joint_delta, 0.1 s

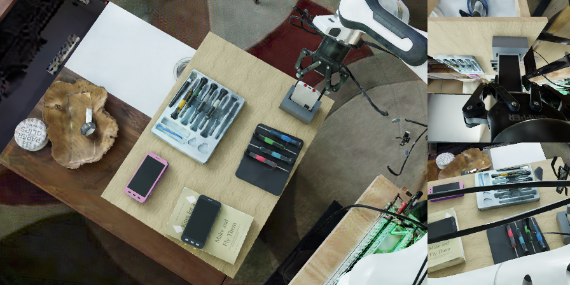R joints -82 71 52 -76 -17 89 -133, 449 -322 354, -13 75 -65, -99 -17 1, 67. Camera 331 192 1643, 16 -17 -97, -74 -68 0

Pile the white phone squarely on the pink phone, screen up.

R457411542349497593552459
